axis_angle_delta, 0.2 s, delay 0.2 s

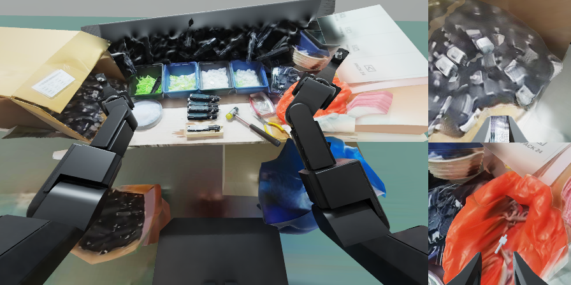R 624 -301 167, 67 -55 -50, -63 -77 -1, 28. L 694 424 47, 69 54 -48, 58 -81 -7, 14. Base. Camera 219 24 532, 50 0 -87, 0 -100 0

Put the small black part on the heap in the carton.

right position: 0.0 0.0 0.0; gripper: 2.8
left position: -1.6 0.2 2.0; rotation: 0.41 -0.52 0.75 14.6; gripper: 0.9
base: 0.0 0.0 0.0
